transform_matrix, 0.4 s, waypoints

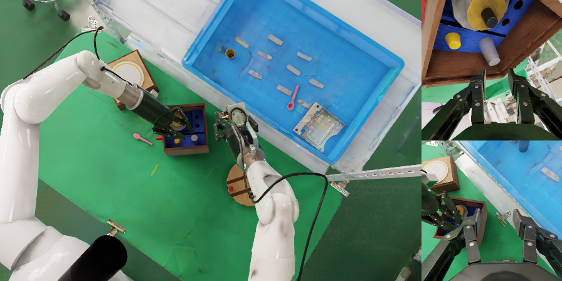R 572 -19 365, 39 56 -74, 79 -61 -5, 49. L 481 75 167, 14 -68 -72, 90 -22 37, 33. Camera 329 -141 1539, 13 10 -99, 60 -80 0
right matrix: 0.478 0.789 0.386 0.572 0.563 -0.612 0.555 -0.019 0.675 -0.048 -0.737 0.365; gripper: 0.049
left matrix: 0.409 0.902 0.137 0.481 0.702 -0.215 -0.679 0.075 -0.583 0.374 -0.721 0.167; gripper: 0.033

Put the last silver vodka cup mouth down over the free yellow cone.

right matrix: 0.259 0.805 0.534 0.649 0.483 -0.587 0.650 0.054 0.836 0.090 -0.541 0.416; gripper: 0.050
left matrix: 0.030 0.978 0.207 0.466 0.618 0.144 -0.772 0.102 -0.785 0.151 -0.600 0.194
